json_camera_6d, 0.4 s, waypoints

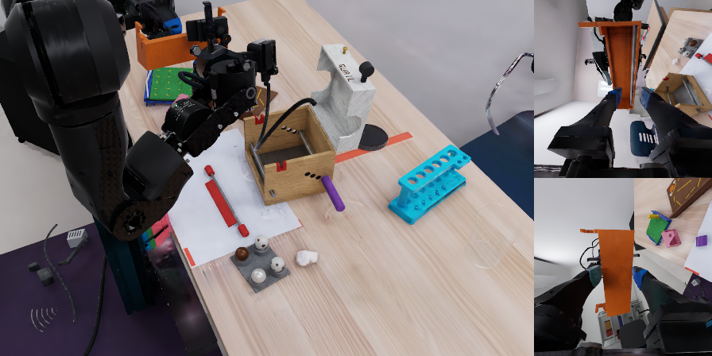R -111 -215 876, -34 -47 82, 3 86 50, 47. L -151 -230 910, 57 57 -59, -6 75 66, 27. Camera 771, 0 -69 -73
{"right": {"position": [-0.111, -0.215, 0.876], "rotation": [0.939, -0.199, 0.282, 0.031, 0.863, 0.505], "gripper": 0.047}, "left": {"position": [-0.151, -0.230, 0.910], "rotation": [-0.819, 0.343, -0.460, -0.059, 0.748, 0.661], "gripper": 0.027}}

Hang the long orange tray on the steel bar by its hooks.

{"right": {"position": [-0.111, -0.215, 0.876], "rotation": [0.939, -0.199, 0.282, 0.031, 0.863, 0.505], "gripper": 0.002}, "left": {"position": [-0.154, -0.225, 0.911], "rotation": [-0.819, 0.327, -0.470, -0.075, 0.753, 0.654], "gripper": 0.028}}
